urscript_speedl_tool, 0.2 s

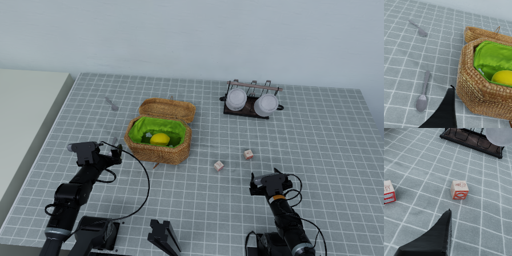R 278 791 305, -2 46 89, 97 -22 13, 79. L -290 690 357, 9 50 86, 98 -18 1, 79. Camera 911, 0 84 54, 100 -1 0

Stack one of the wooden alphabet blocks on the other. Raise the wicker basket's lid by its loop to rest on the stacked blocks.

speedl(in_tool([0.006, -0.168, 0.146, 0.78, -0.01, -0.25]), a=5) # right
rq_move(77) # right
speedl(in_tool([0.198, 0.081, 0.150, -0.05, -0.20, 0.19]), a=5) # left
rq_move(80) # left
